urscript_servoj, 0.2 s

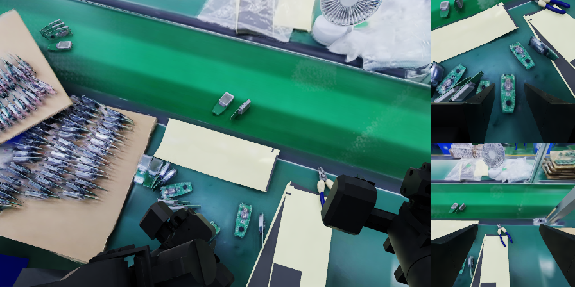R joints 0 70 74 -45 0 0, 350 -251 275, 76 -1 -65, 0 -100 1, 86. L joints -56 87 44 -14 -19 -24, 241 -15 58, 56 -26 -79, -44 -90 -1, 41. Camera 181 -60 654, 39 13 -91, 31 -95 0
servoj([-0.0033, 1.2201, 1.2840, -0.7794, 0.0032, -0.0050]) # right
rq_move(0) # right
servoj([-0.9861, 1.5102, 0.7693, -0.2370, -0.3244, -0.4253]) # left
rq_move(133) # left

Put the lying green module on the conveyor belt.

servoj([-0.9638, 1.5869, 0.7527, -0.1383, -0.3047, -0.4062]) # left
rq_move(134) # left
